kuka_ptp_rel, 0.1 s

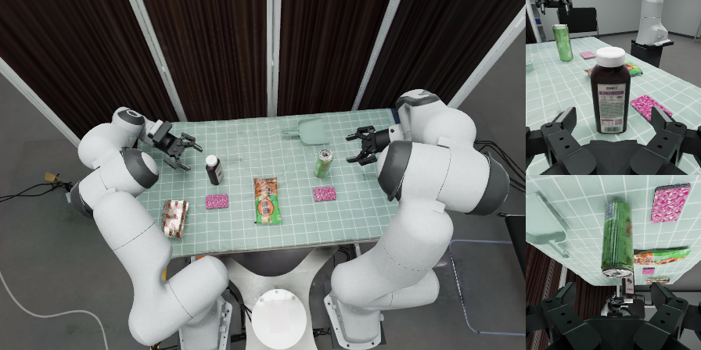R joints -4 14 -24 -128 60 104 -10, 493 -297 187, 16 81 -57, -98 17 -3, 85. L joints 34 55 -17 -78 -29 76 99, 537 281 115, -46 -82 -34, -87 49 0, 85. Camera -102 48 1158, 47 -2 -88, -7 -100 -1

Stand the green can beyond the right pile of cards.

R: PTP_REL {A1 -0.24, A2 -0.72, A3 0.23, A4 -0.02, A5 -0.45, A6 -0.15, A7 0.58}
L: GRIP(84.8)
